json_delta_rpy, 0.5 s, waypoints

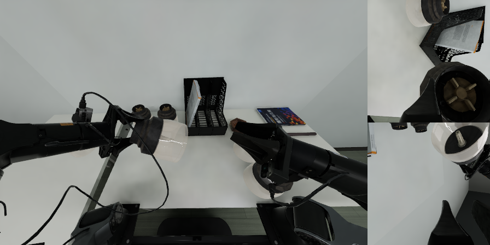R 145 -79 348, 55 84 0, -83 54 13, 35. L 202 200 297, 62 -49 -61, 43 -44 79, 73. Camera 1 40 539, 68 3 -73, 0 -100 -3

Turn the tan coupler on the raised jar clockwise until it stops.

{"right": {"position": {"x": 0.0, "y": -0.1, "z": 0.1}, "rotation": {"roll": 0.1, "pitch": 0.1, "yaw": 0.0}, "grip": 0.36}, "left": {"position": {"x": 3.1, "y": -122.1, "z": 55.9}, "rotation": {"roll": -28.6, "pitch": -4.1, "yaw": -21.2}, "grip": 0.58}}
